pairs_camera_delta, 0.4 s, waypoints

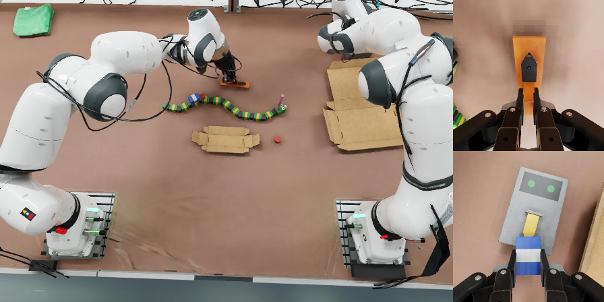R 521 -449 1268, 39 19 90, 42 83 -36, 29. L 34 -298 1235, 36 40 85, 14 -92 37, 13. Camera 1094, -1 -35 -94

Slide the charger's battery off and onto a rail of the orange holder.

R: position x=-75 y=+23 z=-26 rotation rx=-0.9 ry=-10.5 rz=-20.3 grip=-29 | L: position x=-6 y=+4 z=+10 rotation rx=+0.8 ry=-1.4 rz=-1.3 grip=-12
